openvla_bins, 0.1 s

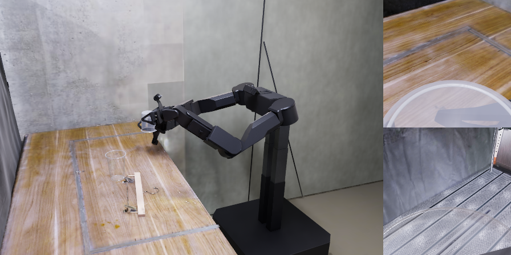R -223 -8 1803, -42 4 -91, 90 14 -41, 99. L -227 -52 1799, -92 14 37, 31 -32 90, 68. Base. Camera 790, 0 -94 -34

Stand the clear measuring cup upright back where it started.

128 128 128 128 128 128 248 128 128 128 128 128 128 70 128 128 128
